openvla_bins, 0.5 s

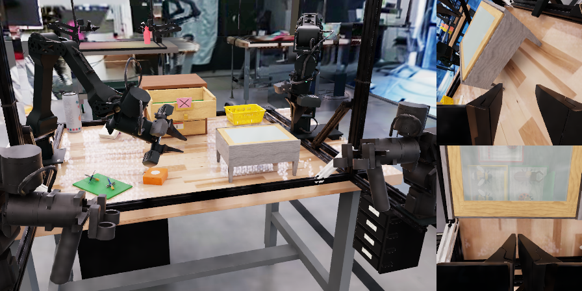R 235 -82 1186, -13 94 33, -23 -35 91, 0. L -107 -2 1103, 84 35 42, -22 92 -34, 34. Camera 503, 0 -93 -36

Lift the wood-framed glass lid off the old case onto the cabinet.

128 128 128 128 128 128 0 166 116 124 190 155 109 110
